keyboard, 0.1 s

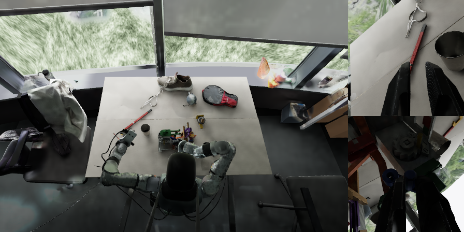R 23 995 346, -52 71 47, -83 -56 -5, 11. L -229 998 413, 21 43 88, 77 48 -42, 15. Camera 1154, 2 89 46, 100 -2 0

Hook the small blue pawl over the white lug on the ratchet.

R> w1 x11
